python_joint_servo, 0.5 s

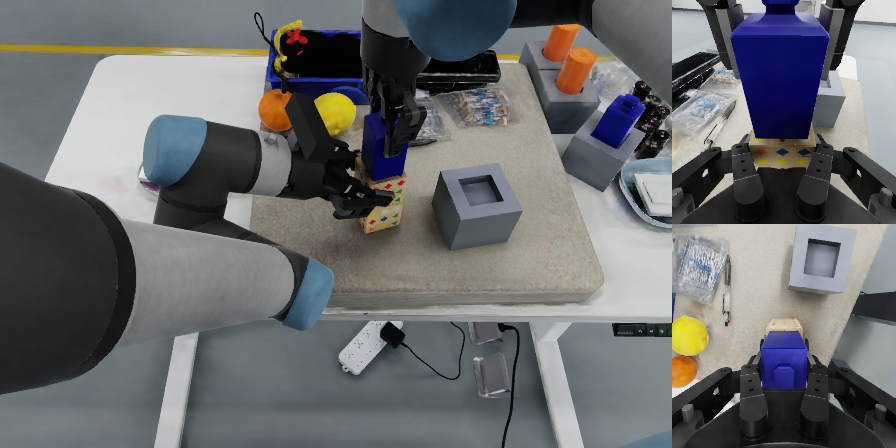R joints -172 -81 90 -99 -90 79, 529 -35 226, 0 0 -100, -94 -34 0, 42. L joints -207 -67 124 -199 -126 25, 526 -29 133, 30 -81 -50, -94 -35 0, 52. Camera 69 22 665, 58 0 -81, 2 -100 1
right.servo_j([-2.993, -1.413, 1.569, -1.728, -1.569, 1.374])
right.gripper.move(0.042)
left.servo_j([-3.609, -1.170, 2.171, -3.472, -2.203, 0.434])
left.gripper.move(0.052)

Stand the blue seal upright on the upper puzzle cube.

right.servo_j([-2.992, -1.412, 1.568, -1.726, -1.569, 1.373])
right.gripper.move(0.082)
left.gripper.move(0.012)
